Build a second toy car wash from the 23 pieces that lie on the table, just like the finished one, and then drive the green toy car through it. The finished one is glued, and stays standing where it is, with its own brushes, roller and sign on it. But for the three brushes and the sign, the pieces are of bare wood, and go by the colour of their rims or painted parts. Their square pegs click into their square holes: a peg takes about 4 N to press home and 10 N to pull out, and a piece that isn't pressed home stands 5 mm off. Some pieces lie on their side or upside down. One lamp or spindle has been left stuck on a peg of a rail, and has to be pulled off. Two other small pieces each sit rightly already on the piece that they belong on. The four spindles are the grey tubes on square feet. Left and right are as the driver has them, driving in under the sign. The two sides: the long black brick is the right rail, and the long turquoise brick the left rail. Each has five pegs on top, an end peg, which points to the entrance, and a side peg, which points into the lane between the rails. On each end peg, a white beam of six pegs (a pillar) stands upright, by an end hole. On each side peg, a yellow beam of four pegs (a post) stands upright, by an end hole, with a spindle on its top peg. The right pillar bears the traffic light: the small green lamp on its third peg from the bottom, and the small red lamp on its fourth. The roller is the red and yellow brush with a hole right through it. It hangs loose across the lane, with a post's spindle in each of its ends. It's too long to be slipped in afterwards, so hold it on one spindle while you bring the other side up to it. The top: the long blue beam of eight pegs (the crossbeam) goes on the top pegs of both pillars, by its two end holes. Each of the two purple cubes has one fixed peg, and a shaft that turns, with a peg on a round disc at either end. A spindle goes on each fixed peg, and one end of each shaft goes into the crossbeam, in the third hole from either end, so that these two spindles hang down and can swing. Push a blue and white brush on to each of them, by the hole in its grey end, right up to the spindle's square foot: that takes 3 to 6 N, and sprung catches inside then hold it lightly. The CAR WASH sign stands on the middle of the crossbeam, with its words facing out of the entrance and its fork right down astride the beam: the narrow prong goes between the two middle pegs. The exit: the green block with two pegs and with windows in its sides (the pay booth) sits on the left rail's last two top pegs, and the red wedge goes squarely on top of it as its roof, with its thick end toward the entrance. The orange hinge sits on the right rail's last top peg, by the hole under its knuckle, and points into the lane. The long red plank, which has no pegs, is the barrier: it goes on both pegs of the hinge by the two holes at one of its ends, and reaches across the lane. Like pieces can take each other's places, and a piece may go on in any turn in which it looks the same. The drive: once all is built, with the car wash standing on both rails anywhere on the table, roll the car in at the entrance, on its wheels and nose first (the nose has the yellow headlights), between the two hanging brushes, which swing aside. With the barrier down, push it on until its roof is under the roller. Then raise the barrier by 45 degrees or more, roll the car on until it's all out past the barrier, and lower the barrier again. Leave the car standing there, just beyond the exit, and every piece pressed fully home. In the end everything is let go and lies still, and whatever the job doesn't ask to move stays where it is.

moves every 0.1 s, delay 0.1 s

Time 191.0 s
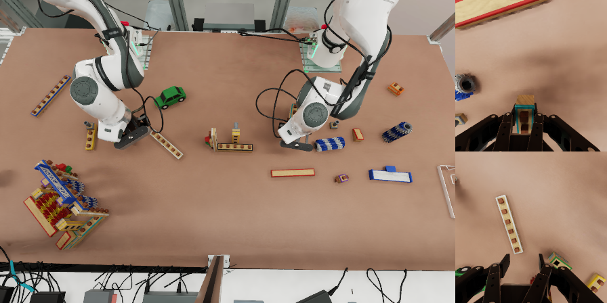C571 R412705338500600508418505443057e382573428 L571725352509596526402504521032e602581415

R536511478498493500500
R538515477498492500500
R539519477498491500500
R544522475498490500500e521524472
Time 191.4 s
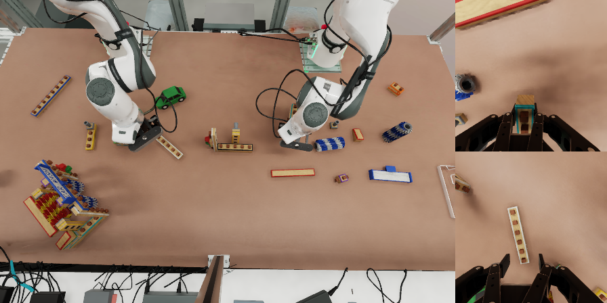C571 R422706335500600505423504437057e386575425 L571725352509596526402504521032e602581415

R536520478498492500500e517522475
R535527478498492501500
R531531477498492501500
R530534476498492501500
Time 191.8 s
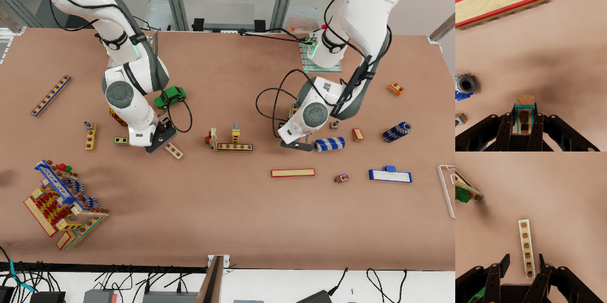C571 R434709333501600503428503431057e390579422 L571725352509596526402504521032e602581415

R524531478498493502500
R520531480498493502500
R516530481498493502500
R513528483498493502500
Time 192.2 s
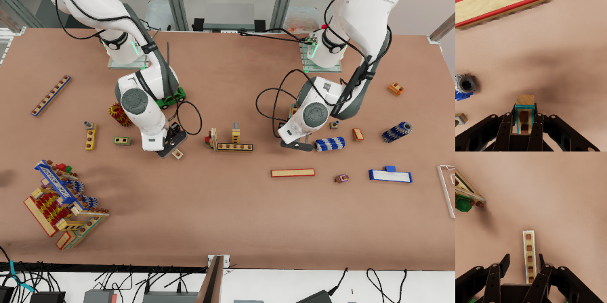C571 R441716330502600502432502427057e394583418 L571725352509596526402504521032e602581415

R511526485498494502500
R509523486499495502500
R506522487499496502500
R504521488499497502500
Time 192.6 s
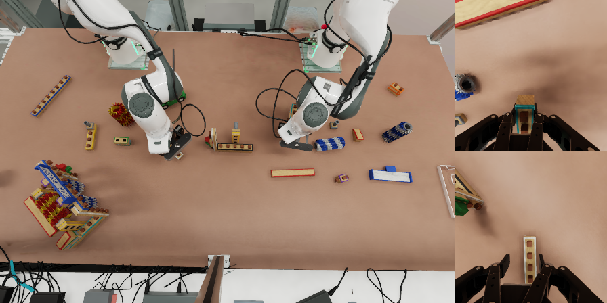C571 R442719329501600501434502425057e396586416 L571725352509596526402504521032e602581415

R503522489499497502500
R503522490499497502500
R503523490499497502500
R503520490
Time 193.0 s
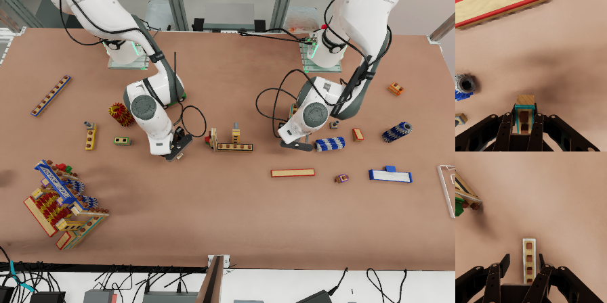C571 R442721329501600501434501425057e397587415 L571725352509596526402504521032e602581415

R503518490
R503515490
R503513490
R503513490
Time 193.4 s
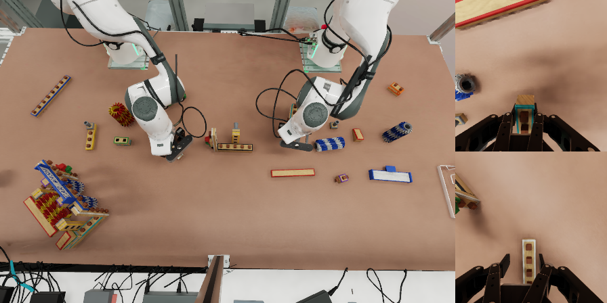C571 R443723328501600500434501425057e398588414 L571725352509596526402504521032e602581415

R503513491
R503512492
R502510494
R500505495
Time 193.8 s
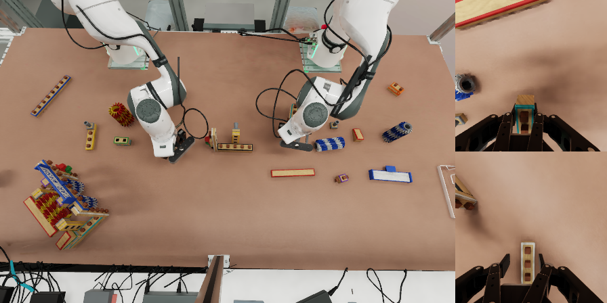C571 R444726327500600500436500423057e398590413 L571725352509596526402504521032e602581415

R499501497
R498497499
R499496501
R499496503
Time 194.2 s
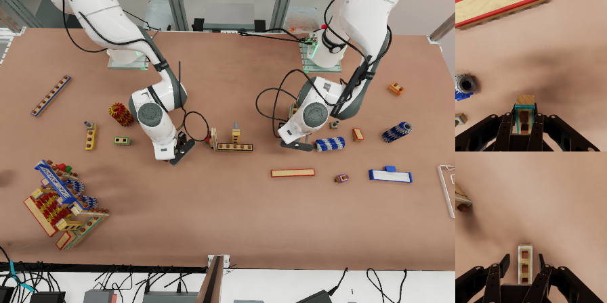C571 R443727325500600500436500423057e399591411 L571725352509596526402504521032e602581415

R500497504
R500497504
R499497504
R498497503
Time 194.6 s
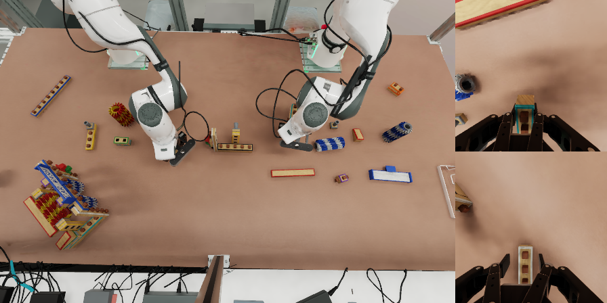C571 R444726325500600500436500423057e399591411 L571725352509596526402504521032e602581415

R498497503
R498498503
R498499504
R497499504
R497500504
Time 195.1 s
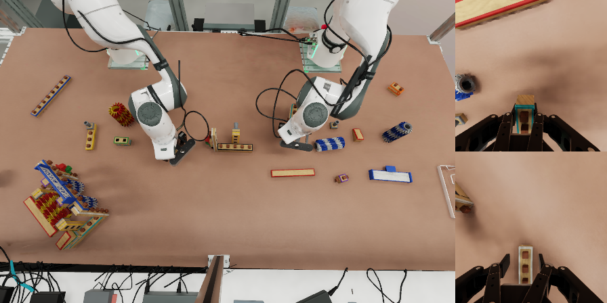C571 R444726326500600500436500423057e398591411 L571725352509596526402504521032e602581415

R498500503
hold
hold
hold
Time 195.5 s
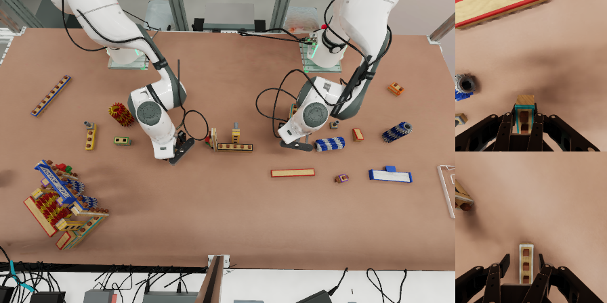C571 R443726326500600500436500423057e398590412 L571725352509596526402504521032e602581415

hold
R501507498
R501512498
R501516497
R501517496
R502519495
R503519493
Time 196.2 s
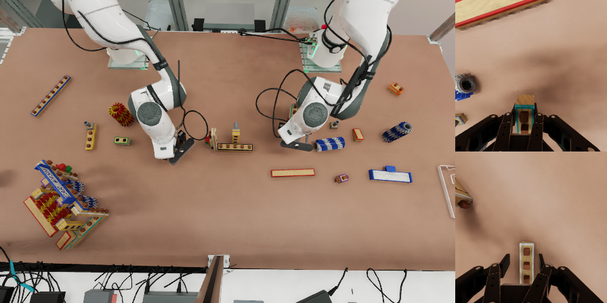C571 R442728328499600501436500424057e398591411 L571725352509596526402504521032e602581415

R504519492
R505517492
R505517491
R505518491
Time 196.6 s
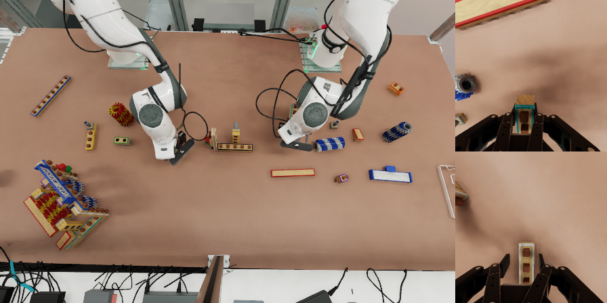C571 R442731328499600501436500423057e399592411 L571725352509596527402504521032e602581415

R506515491
R506513491
R506511491
R507509490
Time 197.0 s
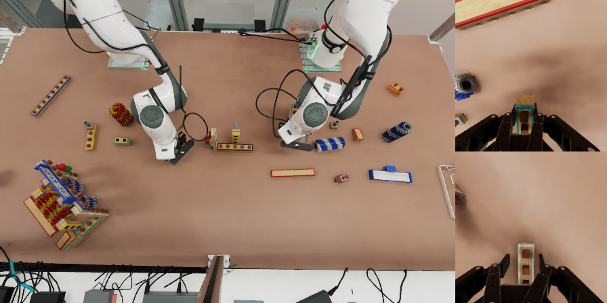C571 R442732328498600501436500423057e400593410 L571725352509596527402504521032e602581415

R507509490
R506509491
R505507493
R504504495
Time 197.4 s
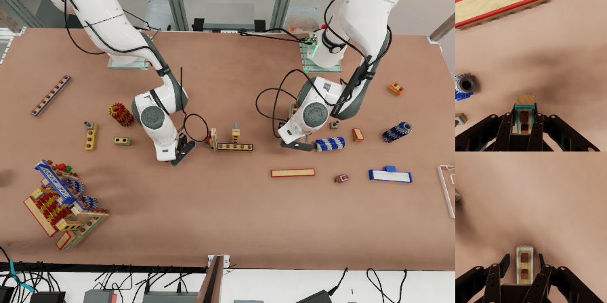C571 R443734326499600500436499423057e400594409 L571725352509596527402504521032e602581415

R502501498
hold
R500497501
R500498502
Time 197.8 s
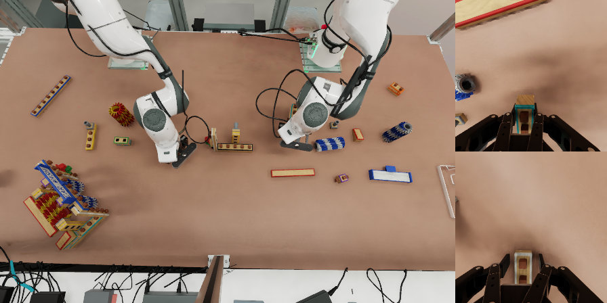C571 R443735325499600499436499423057e401596408 L571725352509596526402504521032e602581415

R500498502
R500498503
R500498503
R499498503
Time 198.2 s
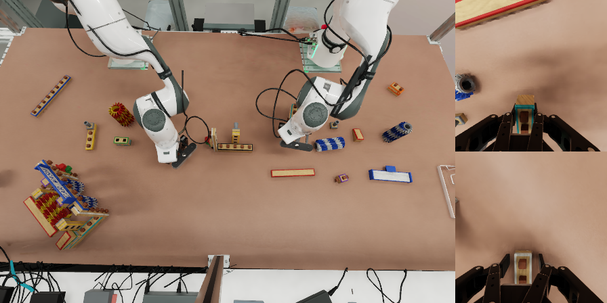C571 R444735325500600500435499424057e401596408 L571725352509596526402504521032e602581415

R499498502
R499498502
R499498502
R499498502
R499498502
R499498502
R499498502
R498499503
R498500503
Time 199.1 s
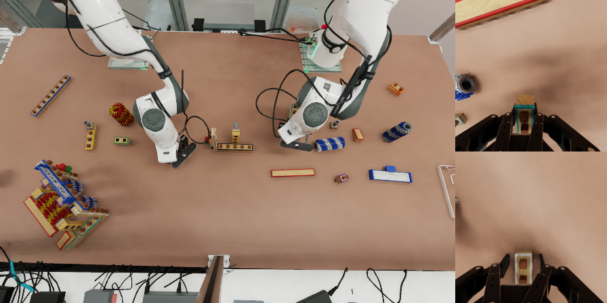C571 R444734325500600500435500424057e400596408 L571725352509596526402504521032e602581415

R498500503
R499500502
hold
hold
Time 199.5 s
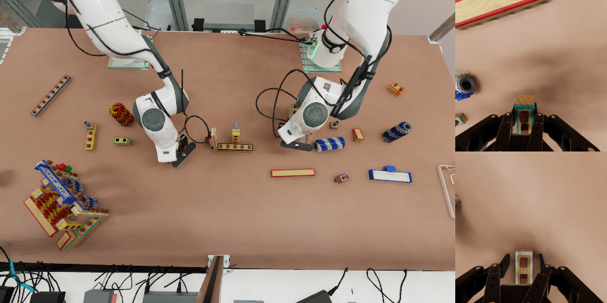C571 R443734326500600500436500423057e400595408 L571725352509596526402504521032e602581415

hold
hold
R500500500500501500460
R500500500500501500460
R500500500500501500460
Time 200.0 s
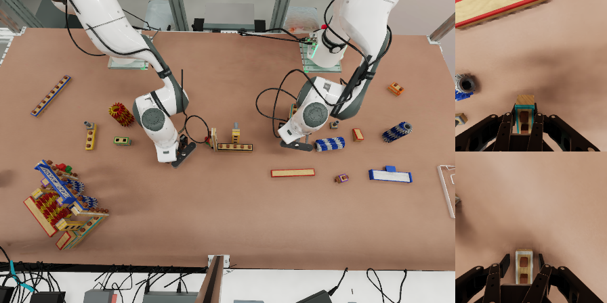C571 R443734326500600500435500424041e400595408 L571725352509596526402504521032e602581415

R500500500500500500460
R500500500500500500469
R500500500500500500469
R500500500500500500469
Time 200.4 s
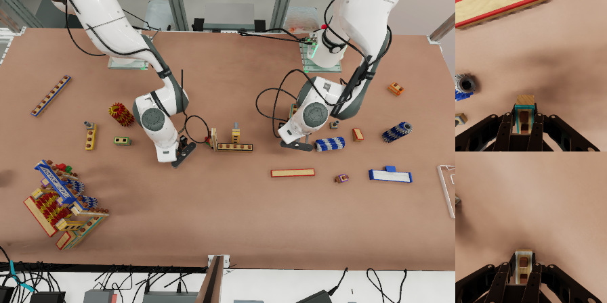C571 R443734326500600500435500424032e400595409 L571725352509596526402504521032e602581416

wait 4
R500485500500499500490 L495494507506496500490
R500470500500497500490 L489489513512492499490
R500470500500497500490 L488488512512492500490
R507464505499490498490 L480486507514490500490
R512464511499484497490 L474487503516488499490
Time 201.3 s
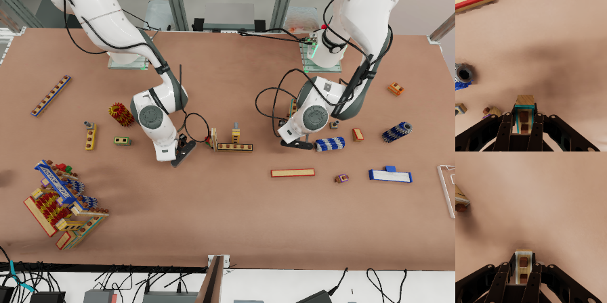C571 R444727326501600500438501422032e399591411 L571721357509593536402503517032e602581415

R513472513499485497490 L475491501515489499490
R516471516499483497490 L472493498516488499490
R518469517498481496490 L470495498518487498490
R514474514498483497490 L473498497516489498490
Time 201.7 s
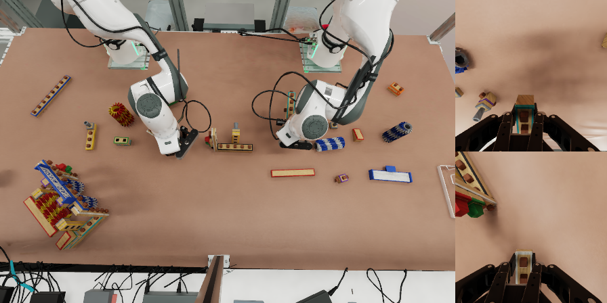C571 R450718330505600500452502412032e396586415 L566715360507586550400503508032e601584412

R516472515498482497490 L474495499517489498490
R518471516498481497490 L476492503518488498490
R515476513498484497490 L479493503516489498490
R518474515497482497490 L481489504517489497490
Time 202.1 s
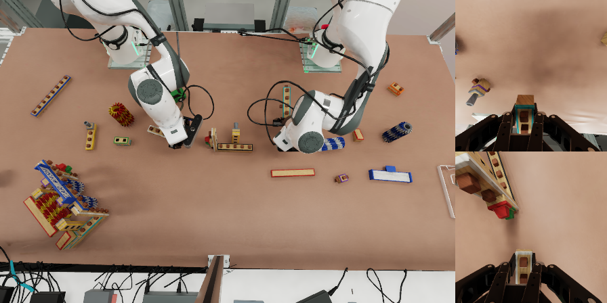C571 R457709335509600499469502405032e394581420 L562711362505577563400506500032e599589407

R520473517497481496490 L481487506519489497490
R517477514497483497490 L483489505517490497490
R520475516497483497490 L483489506518490497490
R522474517496481496490 L484487508519489496490
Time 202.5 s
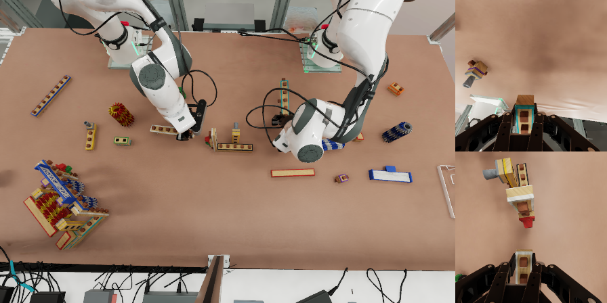C571 R463702340513599498486500401032e392578424 L560705366502566575401510494032e599593403

R518478514497484497490 L485490506517490496490
R521476516496483496490 L485488507518491496490
R523475517496482496490 L486487509519491495490
R519478514496484496490 L486489507517492496490
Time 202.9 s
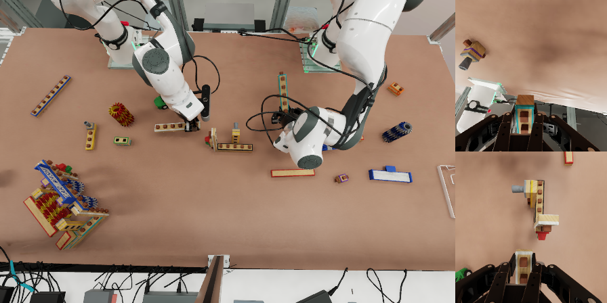C571 R470695346516599498505497400032e390575428 L559699370499553585402517489032e599597400

R522476515496483496490 L487488508518491495490
R524474516495482496490 L488487510519491495490
R520478513496485496490 L489489508517492495490
R522476515495484496490 L491489509518493495490
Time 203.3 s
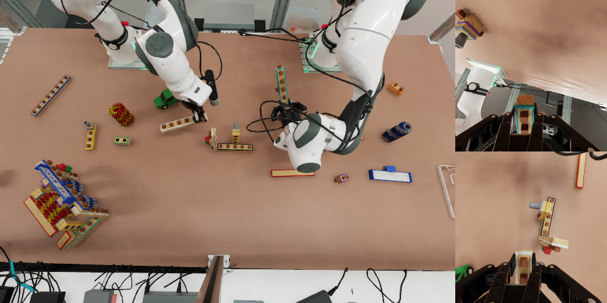C571 R477688352521598497523492403032e389573432 L558694375496539592404524486032e599601397

R524474516495482496490 L492488511520493494490
R521478513495485496490 L493490509518493495490
R524475515495484496490 L494490511519493494490
R525474516494482496490 L495489512520493494490
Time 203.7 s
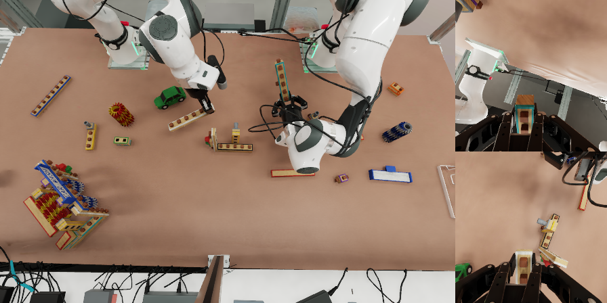C571 R484681357524597496538487408032e388571435 L558690380494524597406532486032e600604395

R522477513495485496490 L495490510518494495490
R524475514494484496490 L495489512519495494490
R526473516493482496490 L494486515521495493490
R523477513494485497490 L494488514518495494490
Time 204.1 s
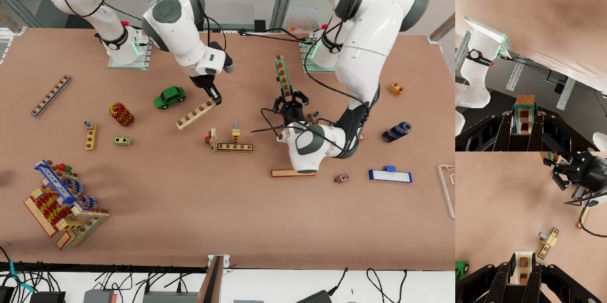C571 R490674362528596496553481418032e387570438 L559685384492509599409540489032e601607393

R527474515494484496490 L493486514520495494490
R530472515493483496490 L492484515521495493490
R527475512494485496490 L492485512519496494490
R530472513493484495490 L489486508515496496490
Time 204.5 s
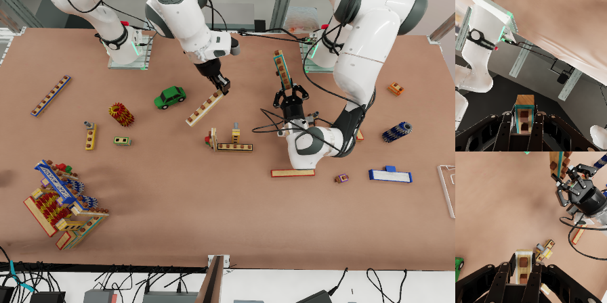C571 R497668369532595495566474429032e386568441 L558680389489492599412547494032e601608392

R533470513493482495490 L487486504511497497490
R530474510494485495490 L487487501508497498490
R532471511493484495490 L490491499506498498490
R534470513492483495490 L493495498505498499490
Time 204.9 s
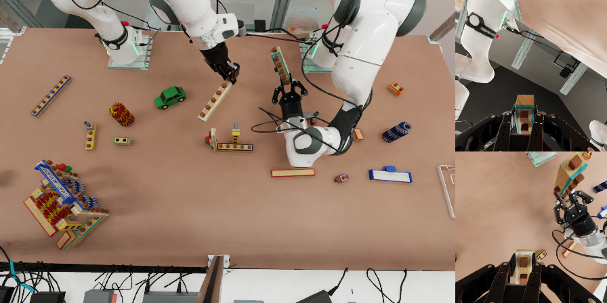C571 R503661374536593495576468443032e386568444 L556677391489486598413549497032e601609392

R530473510493486496490 L494497497504498499490
R533471512492485495490 L494498497504498499490
R535469513491483495490 L494499497503498499490
R531473509492485496490 L494499497503497499490
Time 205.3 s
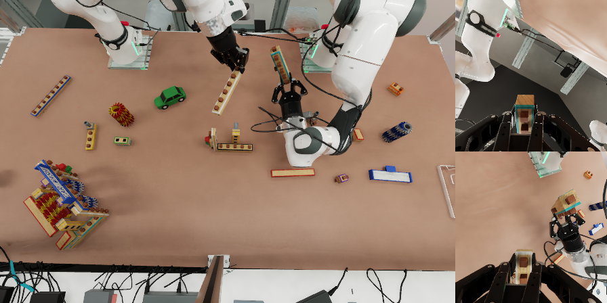C571 R511654380539592494583462459032e386567445 L556676391488485598413549497032e601609392

R533471510491485496490 L495500497503498500490
R534469511490484495490 L497501498
R530473508491486496490 L499502499
R531471509490485496490 L499502499
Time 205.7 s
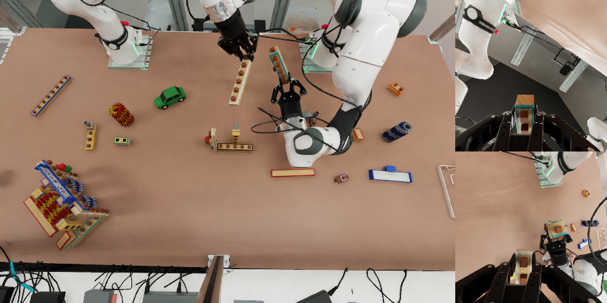C571 R518647386544590494587456476032e387567447 L555676391486483598413550497032e602609391

R531472508490485496490 L499502499
R530473506490486496490
R530478504490487497490
R529484501491489497490 L500499498
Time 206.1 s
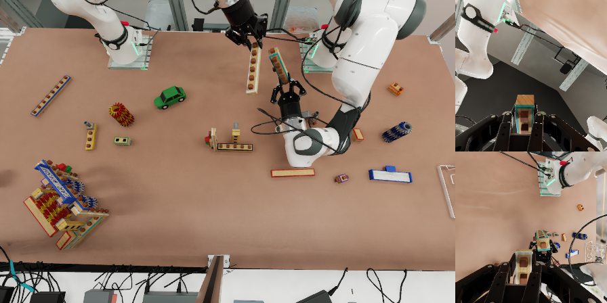C571 R524641391547588494588453493032e387567448 L554676391486482597413550497032e602610391

R527488499492491497490 L500500498
R527492496493492497490
R525497492495495497490
R524502490496497498490
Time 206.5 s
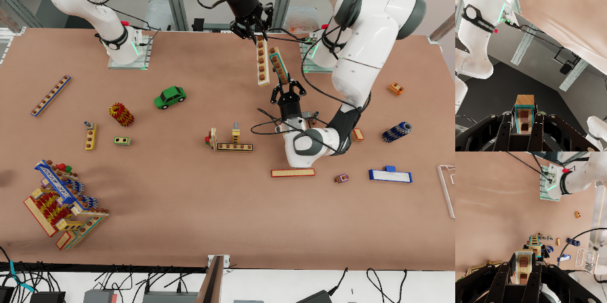C571 R527638394549587493587452503032e388567448 L554676390486483598413549497032e602610391

R523505488497499498490
R523507488498499498490
R523507488
R521504488
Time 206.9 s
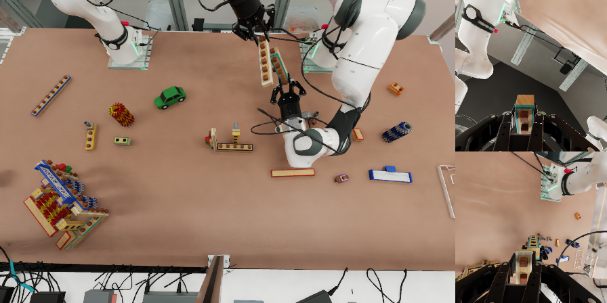C571 R529641394548587493588452505032e389568447 L554676390486482598413549497032e602610391

R520501488498500498490
R518498489498500498490
R518497489498500498490
R517497490498500498490
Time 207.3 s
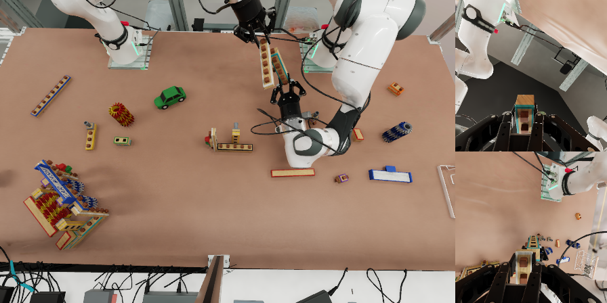C571 R530642394548587494588452505032e390569446 L554676390486482598413549497032e602610391

R517497490498501498490
R515498491
R512499493
R507499496
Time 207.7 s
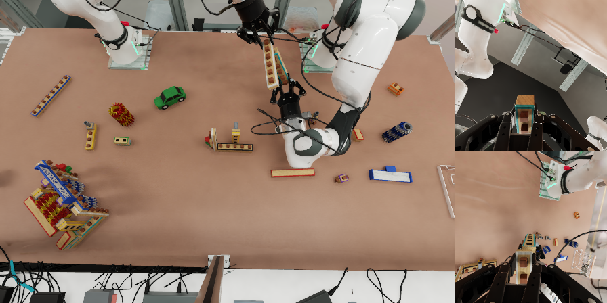C571 R533641392550586492587451506032e392570444 L554676390486482598413549497032e602610391

R502499498
R499498500
R497498501
R496499501
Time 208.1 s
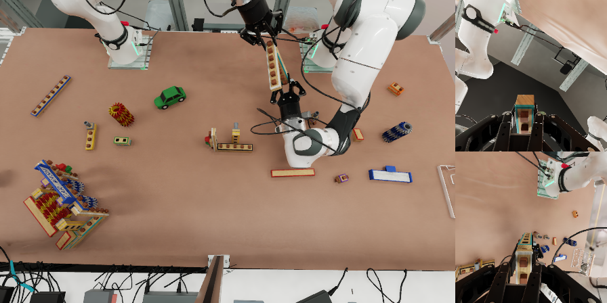C571 R535641391550586492587450505032e393570443 L554676390487482598413549497032e602610391

R496499501
R496499500
R496499501
R496499501
R496499501
R496499501
R496500501
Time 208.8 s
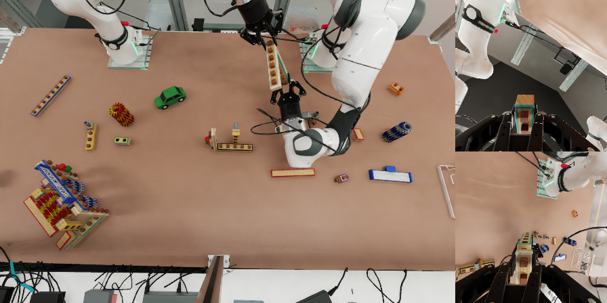C571 R535640391550586492586450505032e393570443 L554676390487483598413550497032e602610391

R496501501
R496502501
R497502501
R498502501
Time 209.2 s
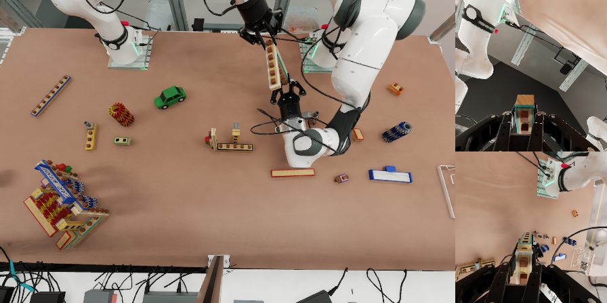C571 R534641391550586492587450505032e393570443 L554676390487483598413550497032e602610391

hold
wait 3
R502500502500501499490
R502501505500502499490
R503501505
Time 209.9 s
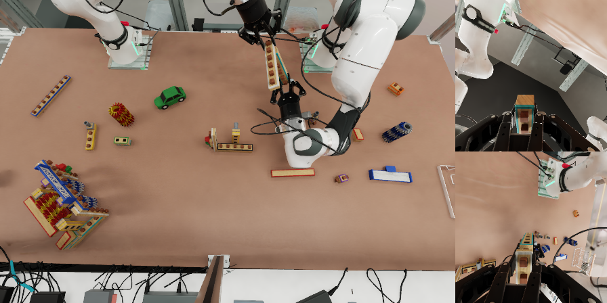C571 R534641391550586492587450504032e392570444 L554676390487483598413550497032e602610391

R503501504
R502501502
R502501500
R502501499
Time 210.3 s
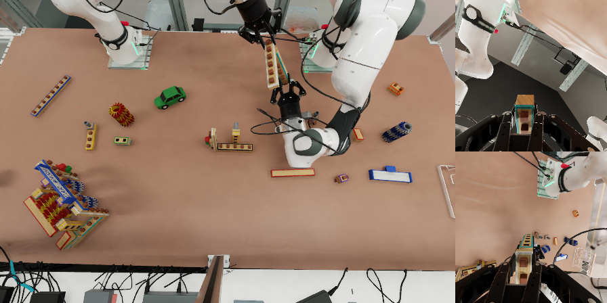C571 R534641392550586491587450503032e392570444 L554676390487483598413550497032e602610391

R502501499
R502501500
R502501500
R502501500
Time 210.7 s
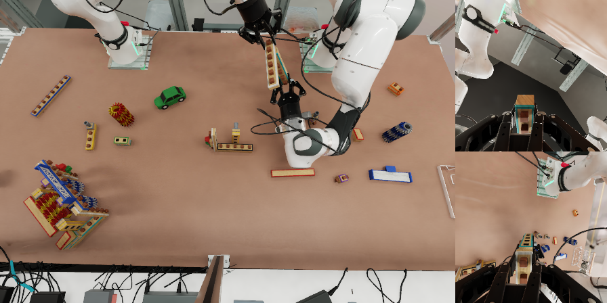C571 R534642392550586491586450504032e392570444 L554676390487483598413550497032e602610391

R502502499
R502502499
R502502499
R502502499
R502502499
R502502498
R503503498
R503503499
R503503499
R503502499
R503502499
R503502499
R503502499
R503502499
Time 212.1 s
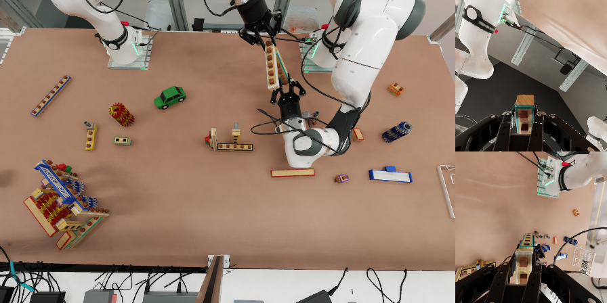C571 R534643392550586490587450504032e393570444 L554676390487483598413549497032e602610391

R503501499
R502500499
R502499499
R502499499
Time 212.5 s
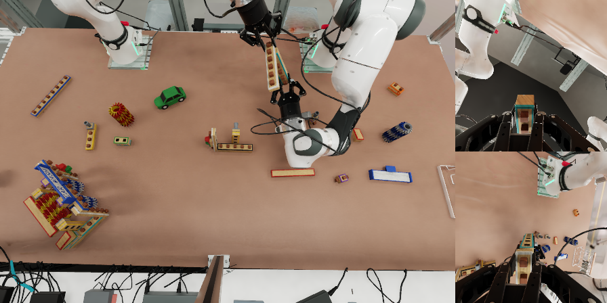C571 R535643392550586490586450504032e393570443 L554676390487483598413549497032e602610391

R502499499
R502499499
R502500499
hold
R501502500
hold
